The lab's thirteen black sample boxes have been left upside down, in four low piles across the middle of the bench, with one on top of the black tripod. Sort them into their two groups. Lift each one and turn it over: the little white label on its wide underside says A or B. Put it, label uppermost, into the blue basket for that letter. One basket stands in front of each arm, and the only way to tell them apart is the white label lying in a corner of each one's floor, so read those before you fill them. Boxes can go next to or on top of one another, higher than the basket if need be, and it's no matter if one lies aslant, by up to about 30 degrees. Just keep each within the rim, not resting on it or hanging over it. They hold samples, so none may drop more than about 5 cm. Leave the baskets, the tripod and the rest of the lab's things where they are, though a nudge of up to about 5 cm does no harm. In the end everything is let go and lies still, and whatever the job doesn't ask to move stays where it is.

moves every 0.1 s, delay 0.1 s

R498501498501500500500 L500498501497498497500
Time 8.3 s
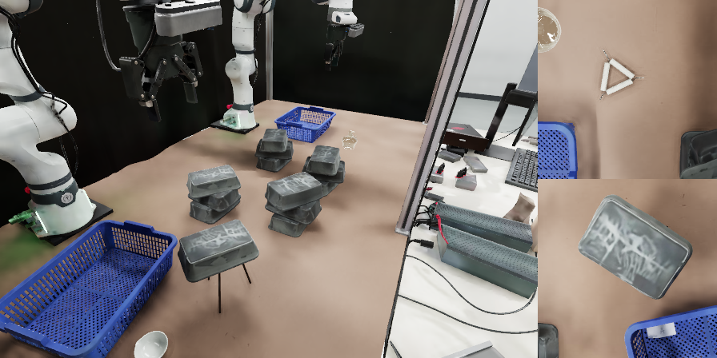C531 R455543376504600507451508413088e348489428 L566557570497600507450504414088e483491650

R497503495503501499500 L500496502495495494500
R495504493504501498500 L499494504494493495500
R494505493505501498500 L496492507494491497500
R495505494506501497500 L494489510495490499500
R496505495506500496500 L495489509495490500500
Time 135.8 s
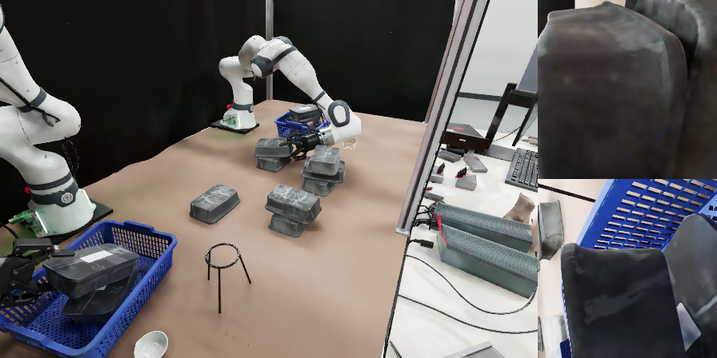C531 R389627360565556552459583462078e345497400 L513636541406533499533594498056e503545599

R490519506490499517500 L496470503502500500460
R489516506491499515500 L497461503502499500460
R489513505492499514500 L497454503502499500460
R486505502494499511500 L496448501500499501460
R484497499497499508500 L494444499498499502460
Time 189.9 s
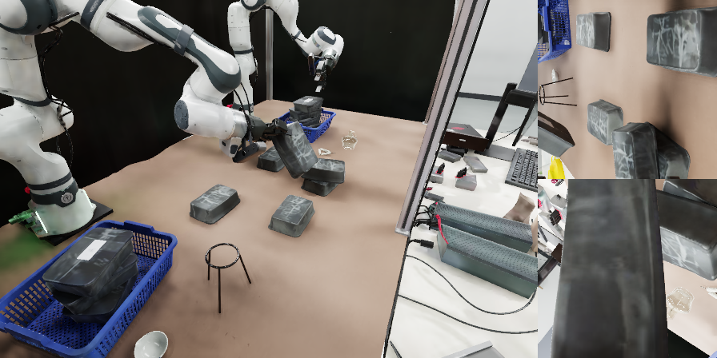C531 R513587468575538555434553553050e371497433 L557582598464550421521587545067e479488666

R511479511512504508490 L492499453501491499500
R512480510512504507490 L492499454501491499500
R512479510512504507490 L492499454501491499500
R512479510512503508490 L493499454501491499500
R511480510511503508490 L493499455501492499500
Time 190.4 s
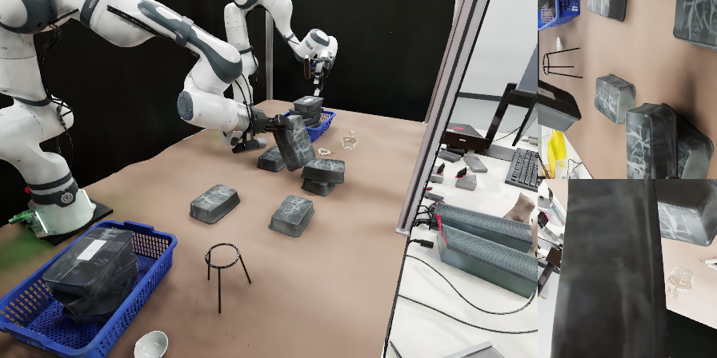C531 R514583471572538557431539561050e370497434 L554582581472549417515587546067e473487666

R511479510511504508490 L493498454501492499500
R511478511512504508490 L493498453501492499500
R511479511512504508490 L493498453500491499500
R511479510512504508490 L493497453500491499500
R512479510511504507490 L493497453500492498500
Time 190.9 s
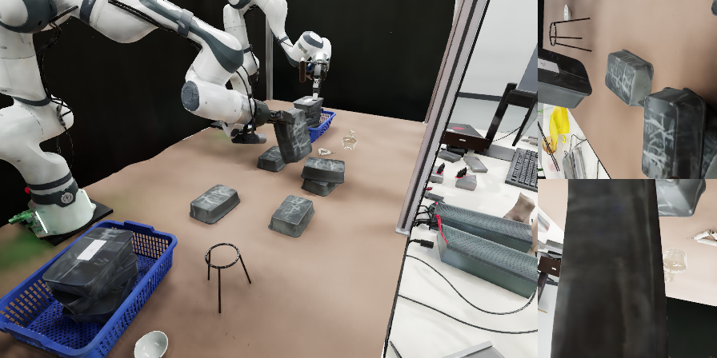C531 R515578474570539560430522568050e369496434 L550582564481548414509588547067e470487664

R511479510511504507490 L493497456501493498500
R511482508508503505490 L496496467501495499500
R510484507507502504490 L497496472501495499500
R510485507507502504490 L500496475500496499500
R510486507507502504490 L500496475500496498500
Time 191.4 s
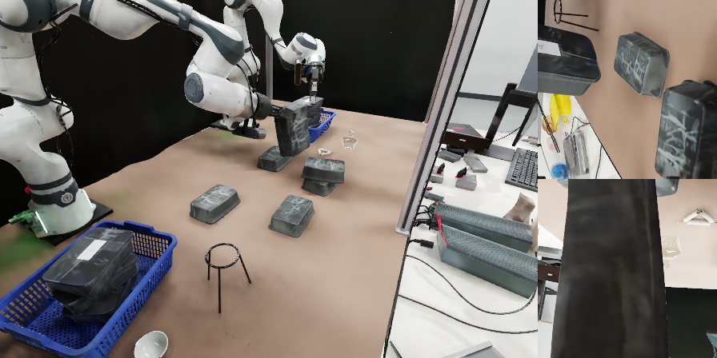C531 R516575477568539561430510571050e369496435 L547582552488548413505588548067e469487662

R510486507506502503490 L500497475500497498500
R509486506506502502490 L500497477
R509487506505501501490 L501497479500498499500
R509488506505501501490 L503497480
R509488506504501501490 L504497480500498499500
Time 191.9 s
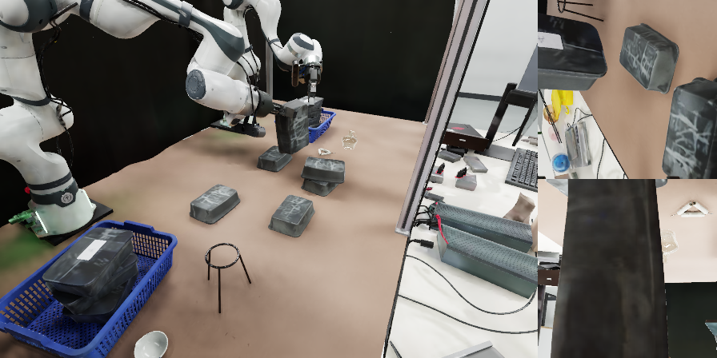C531 R516573478568539562431504573050e369496435 L545582547492548413504588548067e468487662

R509488506504501501490 L504497479
R509488506504501501490 L504498479
R508488505504501501490 L505498481
R508489505503501500490 L506499484
R508490504 L507499485
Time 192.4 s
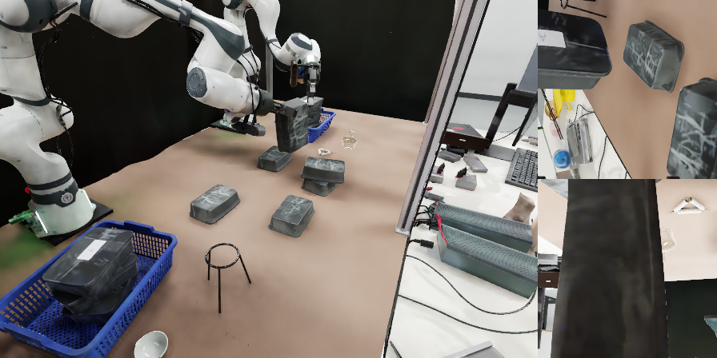C531 R517572478567540562432501573050e369496435 L544581545493548412503588547067e468487661

R508490504 L507500486
R508490504 L507499486
R507492504 L507500486
R506495502 L506501487
R505499500 L505502490
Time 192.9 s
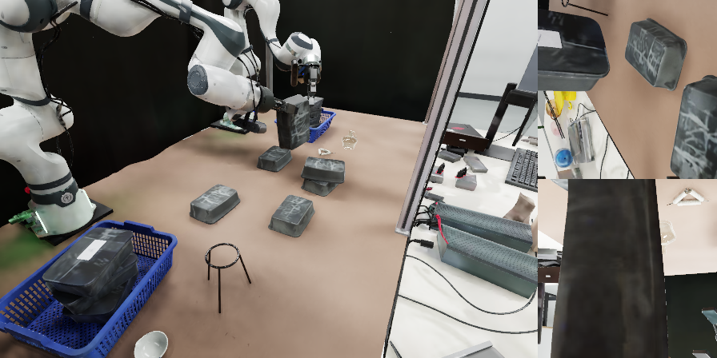C531 R518569479568538563432500573050e369496435 L545581543493548412504588548067e469487660

R504502499 L504503494
R503504499 L503502498
R503504499
R502503500 L499498502
R502502500 L499498503
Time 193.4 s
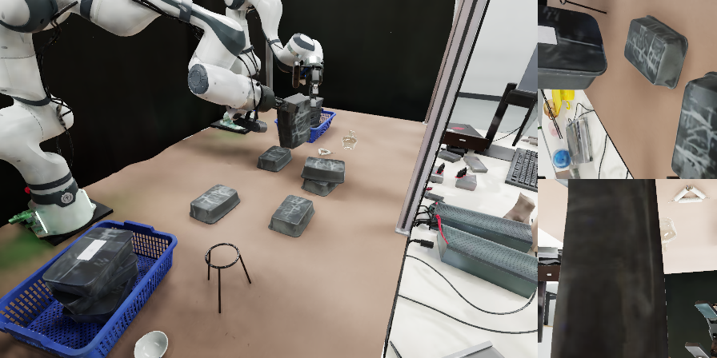C531 R518570479568538563432500574050e369496435 L546582541493548413503588548067e471488658

R502501500 L499498503
L499498503
L498498503
L498498503
L498498503
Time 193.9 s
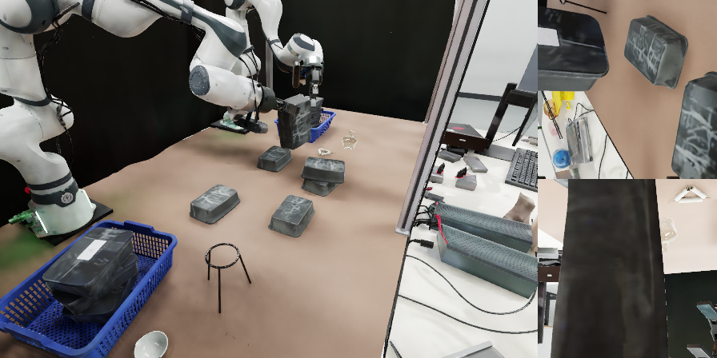C531 R519570479568538563432499574050e370497434 L546582541493548413503588548067e471488658

L499498503
R489501490503502502490 L498498503498509482521
R478503479505504504490 L498498503497518466521
R474503476507505505490 L498498503497519463520
R463502472509506506490 L498505502497516469508
R456498470510507507490 L497510501497512475500
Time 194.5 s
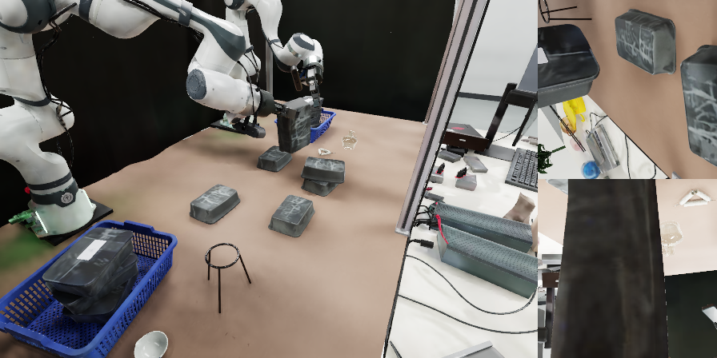C531 R516573472569538561436493577050e367495434 L547581541494547412542581541088e471487659

R456495475509506506490 L496512500498509481500
R453494473509506506490 L496516499499509482500
R451494471510507506490 L496518497499509482500
R455494474509506505490 L497518495499508484500
R453495472510507505490 L498521494499508484500
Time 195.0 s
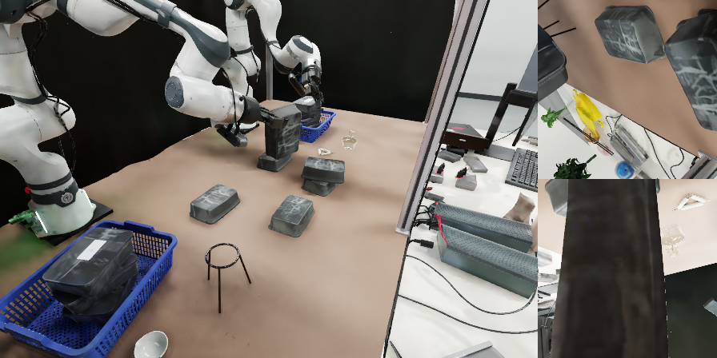C531 R506574462571538560442482580050e359492434 L546584542496545411562571533088e471488658

R452495471511508506490 L498523493499509482500
R456495475510507505490 L499522493499508484500
R454494473511507505490 L499524492500508484500
R453493472512508505490 L498524492500508483500
R457492475511507504490 L498522492500508485500
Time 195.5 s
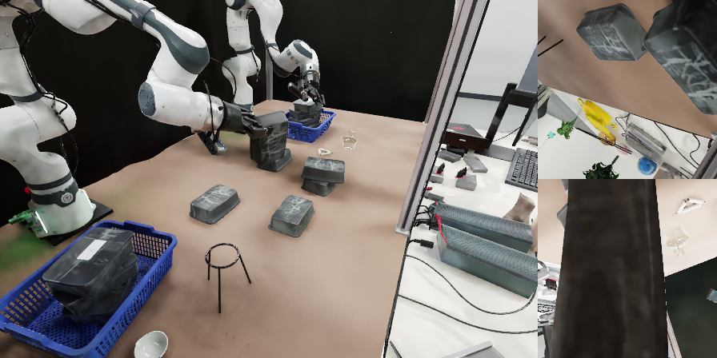C531 R494576450573538557451469582050e350489436 L545590541497544410580554524088e474488656

R456492473511508504490 L498523492499508483500
R454492473512508505490 L498524492499509482500
R458492477511507504490 L498522492499508484500
R455493476511507504490 L498523492500508484500
R453493474511507505490 L497522492499509482500
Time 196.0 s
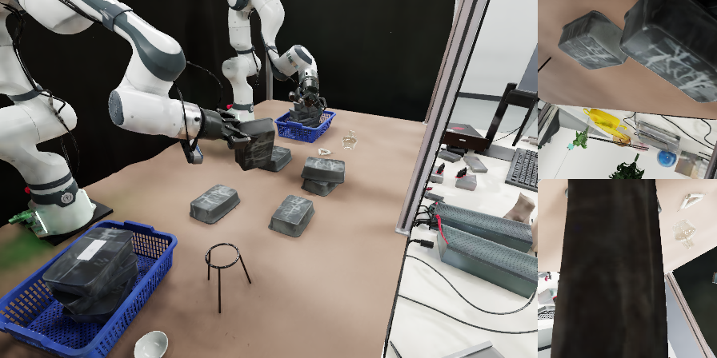C531 R485577440575537555460459582050e343488438 L545595540499543410591537517088e476489654

R457493479510506504490 L498520492499508484500
R454493477511506504490 L497521492499508484500
R452494477511506505490 L497522491499509483500
R456494480510505504490 L497520491499508485500
R454494479511505504490 L497521491499508484500
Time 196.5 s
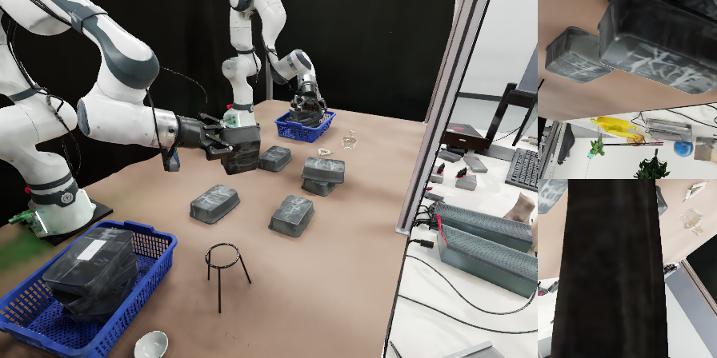C531 R475578429578536552470448580050e336487439 L545600539500543410598516508088e479490651

R453494478511505505490 L497521490499509482500
R457494482510505504490 L497519490499508484500
R456494481511505504490 L497520490499508484500
R454494481512506504490 L497521489498509483500
R458494485511505503490 L498519490498508485500
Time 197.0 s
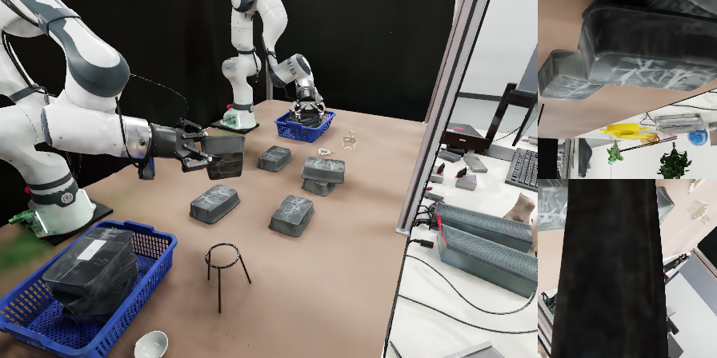C531 R464579417579536549480439576050e331487440 L544605538502542409600493499088e482491649

R456493483512505503490 L498520489498508484500
R455493483512505504490 L499521489498509482500
R459493486511505503490 L499519489499508484500
R458492485512505503490 L499520488499508483500
R457493484513505503490 L499520488498508482500
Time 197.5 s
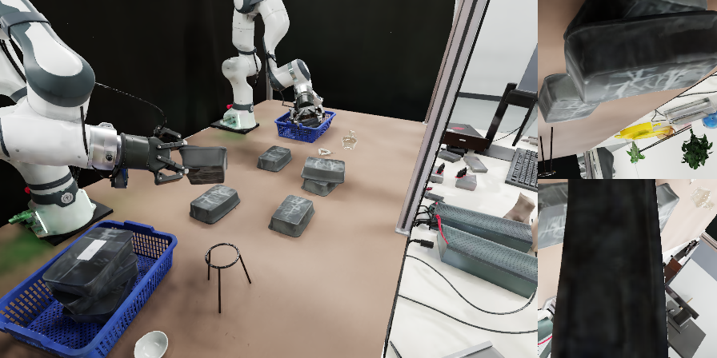C531 R451581405581535547491429570050e327487441 L543611537503541409595470490088e485493645

R461493488512505502490 L499518488498508484500
R460493486512505502490 L499520489498508483500
R459493486512506503490 L501521489499508482500
R463492490511505502490 L501519489499507484500
R462492488512505502490 L501520489499508483500
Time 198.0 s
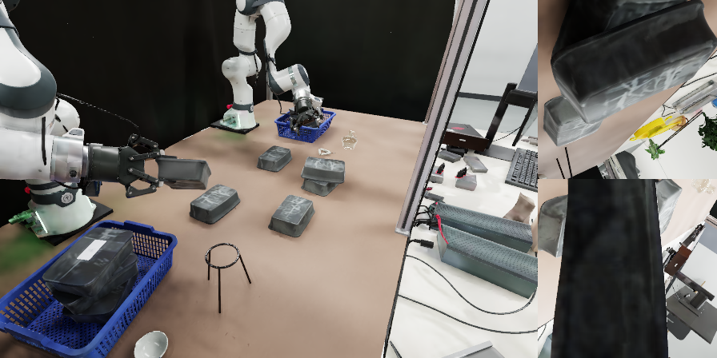C531 R441582395583535544500422563050e325487441 L542615536504540408586451483088e488494643

R461492488513505502490 L501520488498508482500
R465492491512504502490 L501519489498507484500
R464493489512505502490 L501521490499507483500
R463494487513505502490 L501522490499507481500
R468494490512504501490 L501519490499507484500
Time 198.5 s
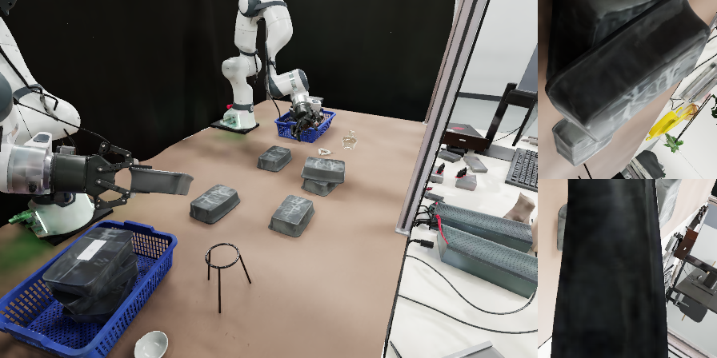C531 R428583384585534541509416553050e323488440 L542621535506539408569432476088e491497639

R467495487513505501490 L501520490499507483500
R467496484514505502490 L501521490499507481500
R471497487513504502490 L501519490499506483500
R471498483513504502490 L500521490499507483500
R470499480514504502490 L500522490499507481500
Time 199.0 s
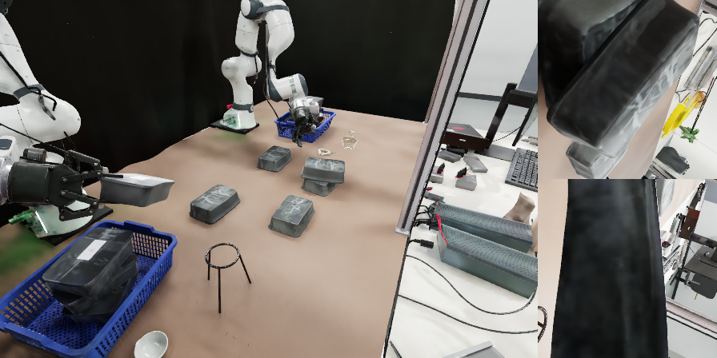C531 R418583376587533537515411543050e323488439 L541625534507538408552420471088e494499636

R474499483513503502490 L501520491499506483500
R472499480514503502490 L501522491500507482500
R471500478514503502490 L501522490500507481500
R475499482513503501490 L501520491499506483500
R473500480513503501490 L501521490499506482500
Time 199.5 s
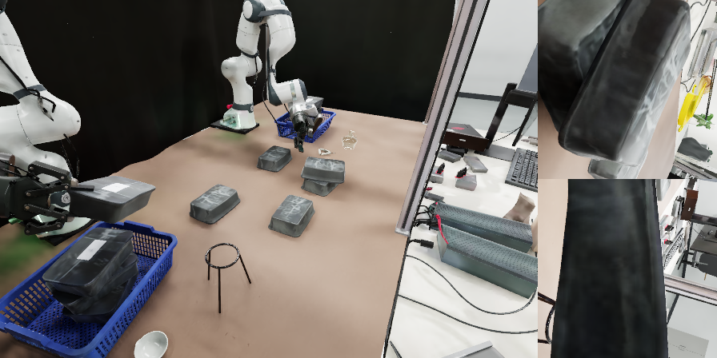C531 R406584364588532534522407530050e325488433 L541630533509536407528410467088e496502632

R471501479514503502490 L500523489500507481500
R475500484513502501490 L501521489500506483500
R475507483513503501490 L502521477500505486500
R474514483513503501490 L504521466500505488500
R479514488511502501490 L504519465500504490500
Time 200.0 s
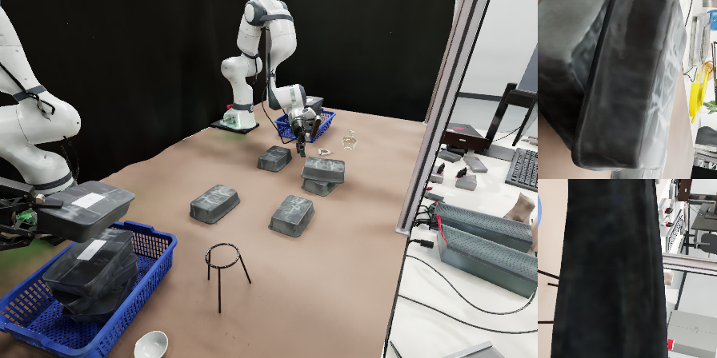C531 R397587355589532532527405519050e328488425 L541634529510535407510407466088e498505628

R484520493509500500490 L505519462500503494500
R491522499507499499490 L506519464501502496500
R495522503506498498490 L506518466
R497514505504498497490 L505516475
R498510505503499497490 L504516478
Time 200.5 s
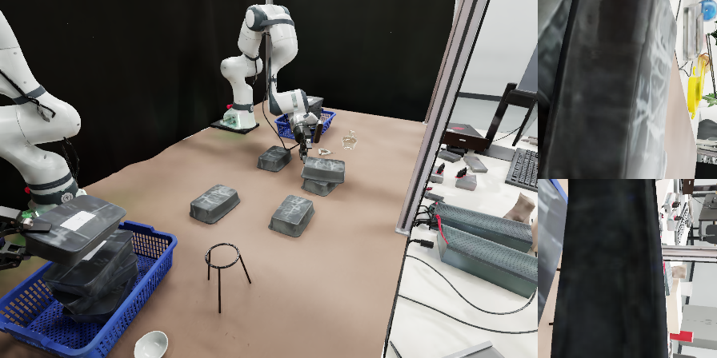C531 R393599352588533534531405511050e332490415 L542636516510534406504406466088e500510622

R499506504502500496490 L503515481
R500503504501500495490 L503514482
R501501504501500495490 L502514483
R501501503501501495490 L502513484
R502500502501501495490 L501513484
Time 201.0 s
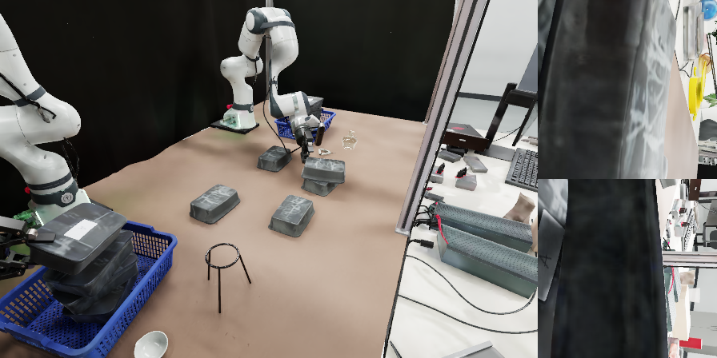C531 R392603353588533535532406511050e335492410 L543637512510534407504406466088e500513619

R502500502501501495490 L501513484
R503501502501502494490 L501513484
R503498502501502494490 L501513487
R503497502501502495490 L501512491
R502496501501501495490 L500512493
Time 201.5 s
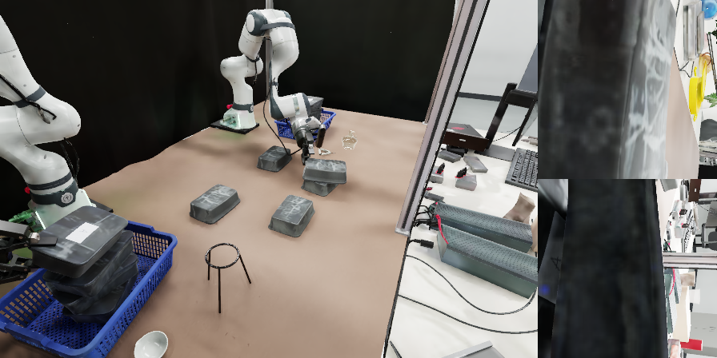C531 R392605353588532535531405511050e336492408 L543638509510534407503406466088e500514618

R502496502500501495490 L500511495
R502496502500501495490 L500511495
R502495502500502496490 L500511495
R502496502501502496490 L500510495
R502495502501501497490 L500508496
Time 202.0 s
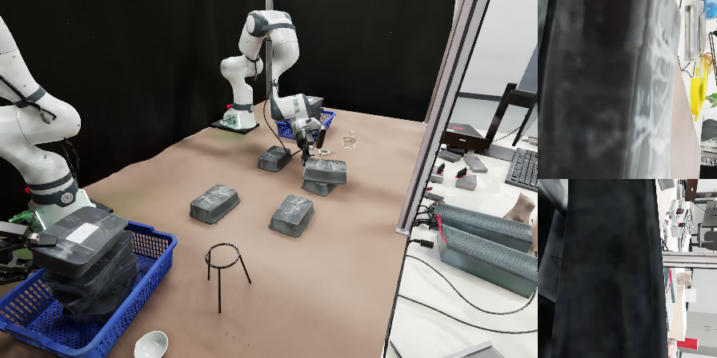C531 R392605352589530534528405511050e336493407 L543640508510535407504406465088e501515617

R502496503 L500504498
R502497503
R502498503
R502499503 L500497501
R501499502 L499497502
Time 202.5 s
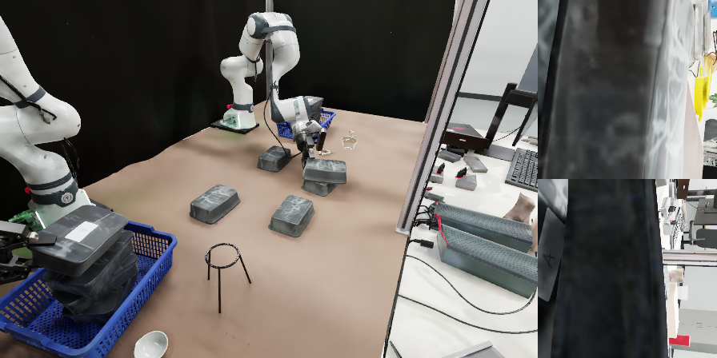C531 R393604353589529534527404510050e336493407 L543641507510535407504406465088e502517616

R501499502 L499498502
L499498502
L499498502
L499498502
L499498502
L499498502
L499498502
L499498502
L499498502
L499498502
R500501500498501505517 L499492501499500500460
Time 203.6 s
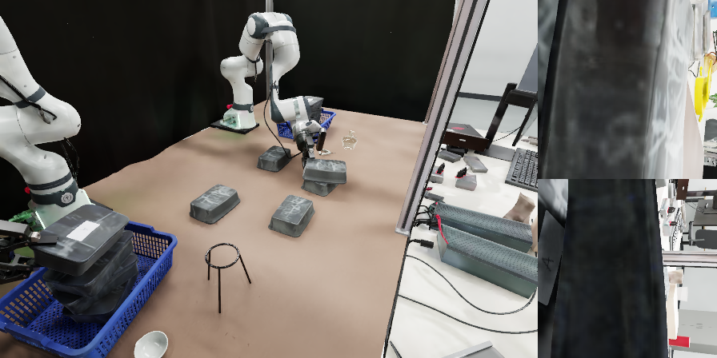C531 R393604353589529534527404510050e336492409 L543641507510535407503406465088e501516616

R500504500496501510517 L500486500499500500460
R498507500495500515517 L500482499499500500460
R495507502495499517513 L500479498500500501460
R489507502494498519500 L499479498500500501460
R485507501494498519500 L499478498500500502460
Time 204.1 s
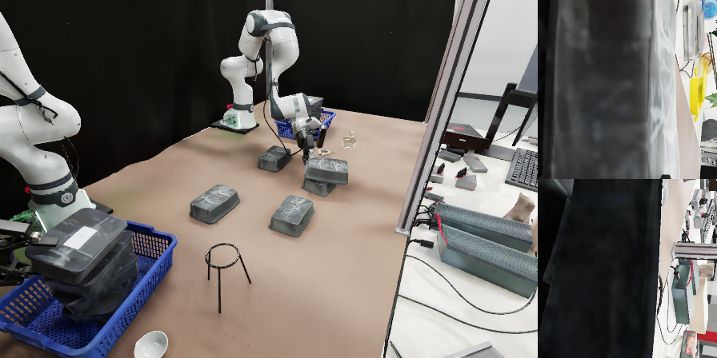C531 R393607351585543530540410516067e334491414 L544636507510535407502406465058e500513618

R482501500496498514500 L499469498499500502460
R481495499498498509500 L499460499
R480492498500498506500 L498453500
R477489497501499505500 L496448500500500505490
R475485495501499505500 L494446499500501507490
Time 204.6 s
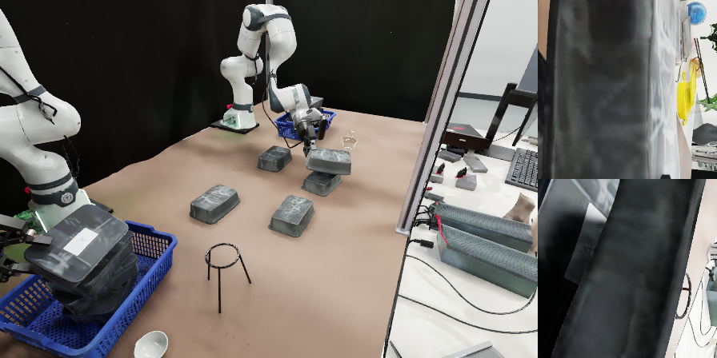C531 R388605350581552528548415519067e329489422 L544621506512534407504406466058e495507624

R475480495501498504500 L493447498499501508490
R479468496501498503500 L492456497499501510490
R482459496501497503500 L492466496499501512490
R485455497501497504500 L492475496499501513490
R493455504501497504500 L493480494499501514490
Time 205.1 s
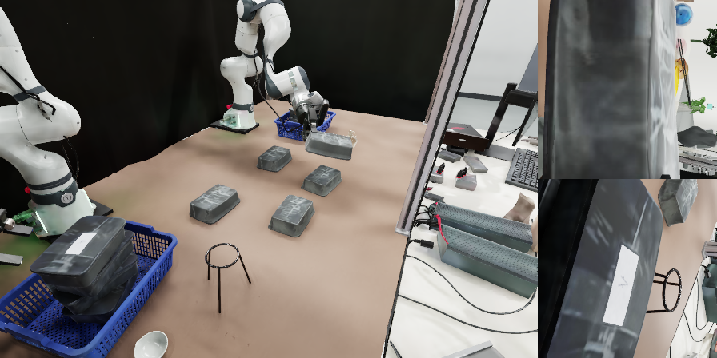C531 R384594349581552528548414519067e325488428 L542607505510534407515407467058e490500630

R501457511501497504500 L494481494499500515490
R504464515501496504500 L495483494500500514490
R514478522501496504500 L496483493500500514490
R521491528501495505500 L497483492500500514490
R525500532502495505500 L498484491499500513490
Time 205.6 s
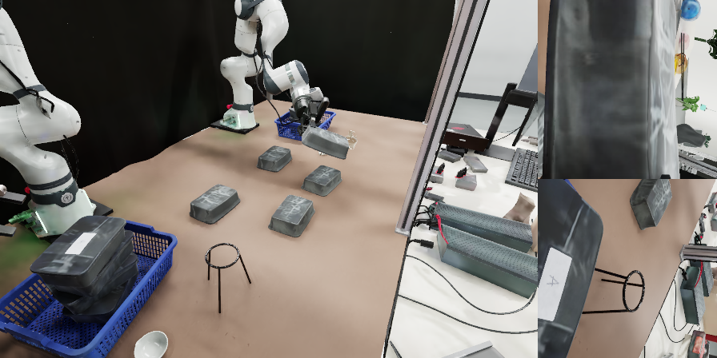C531 R389580355581550531546414520067e320488438 L538601503505535406533411468058e488498632

R529506533501496505500 L499485490499499514490
R531506531501497504500 L499485489500499514490
R531505528500498503500 L499485489500500514490
R533503528 L499484488500500514490
R534502528500499502500 L499483489500499514490
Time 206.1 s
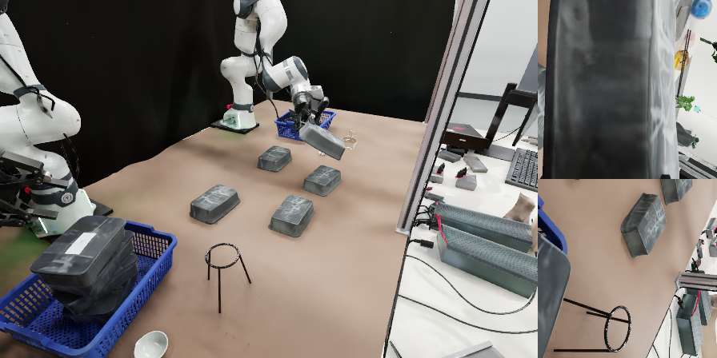C531 R400582366578551536546414522067e318488443 L536597501502535406546417470058e486497633

R533501527 L499484489500499513490
R533502527500499501500 L499484489500499513490
R534502527500499501500 L499484489501499514490
R533502526 L499484489501499514490
R534502527500498502500 L500484489501499514490
